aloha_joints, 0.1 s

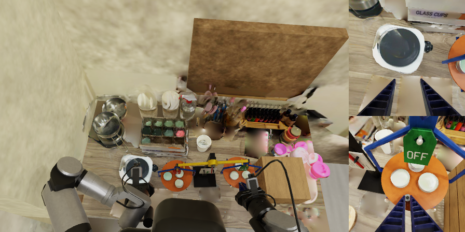R joints -3 -95 46 -135 19 31 6, 337 -290 152, 73 24 -64, 31 -95 0, 11. L joints -76 54 -100 -140 25 91 -35, 311 154 132, 57 8 -82, 14 -99 0, 46. Camera 31 14 1301, 48 1 -88, 7 -100 2
[-1.323, 0.943, -1.746, -2.447, 0.435, 1.589, -0.614, 0.44, -0.060, -1.661, 0.802, -2.358, 0.327, 0.534, 0.099, 0.10]

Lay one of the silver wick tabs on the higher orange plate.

[-1.323, 0.943, -1.746, -2.447, 0.435, 1.589, -0.614, 0.44, -0.086, -1.646, 0.812, -2.346, 0.298, 0.532, 0.073, 0.05]
